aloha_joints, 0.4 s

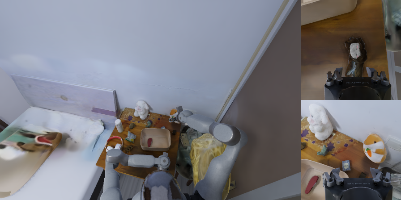R joints -110 -66 51 91 151 -23 10, 647 -220 318, 53 11 -84, 19 -98 -1, 80. L joints 5 -75 67 -104 -140 17 -81, 314 -85 52, 16 -6 -99, -40 -92 -1, 65. Camera -63 31 1343, 69 -4 -72, -8 -100 -2
[0.082, -1.316, 1.168, -1.810, -2.447, 0.293, -1.418, 0.64, -1.928, -1.155, 0.889, 1.595, 2.639, -0.401, 0.173, 0.78]

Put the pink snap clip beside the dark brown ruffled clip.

[-0.117, -1.276, 1.105, -1.960, -2.646, 0.213, -1.509, 0.65, -1.928, -1.155, 0.889, 1.595, 2.639, -0.401, 0.173, 0.79]
